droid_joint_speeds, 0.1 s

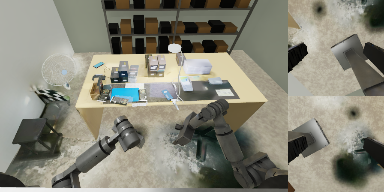R joints 117 -80 -101 -99 18 114 -28, 437 -206 407, 13 23 -97, 87 -50 0, 96. L joints 65 111 -50 -77 8 107 -29, 405 63 392, 15 -9 -99, -50 -87 0, 96. Torso joints 477. Base. Camera 62 -4 1167, 68 0 -74, 0 -100 0

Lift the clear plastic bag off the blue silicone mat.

[0.00, 0.00, 0.00, 0.00, 0.00, 0.00, 0.00, 0.01, 0.00, 0.00, 0.00, 0.00, 0.00, 0.00, 0.00, 0.00, 0.000, 0.041, 0.029, -0.02]
